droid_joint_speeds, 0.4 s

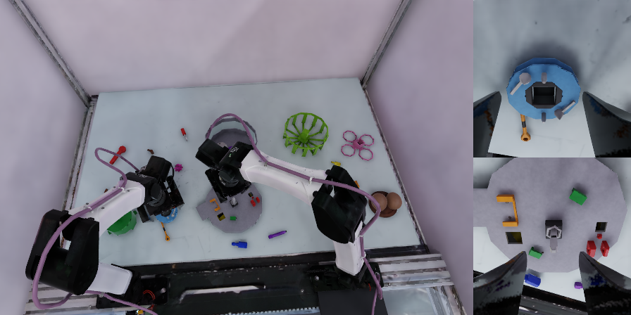R joints 52 113 92 -56 6 26, 252 7 91, 23 11 -97, 43 -90 0, 51. L joints -20 88 44 -36 -10 -40, 237 229 21, 23 10 -97, 38 -93 0, 84. Camera -91 5 923, 49 -2 -87, -7 -100 -1

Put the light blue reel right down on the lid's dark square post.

[0.00, 0.00, 0.00, 0.00, 0.00, 0.00, 0.38, 0.01, 0.00, 0.00, 0.00, 0.00, 0.01, 0.00]
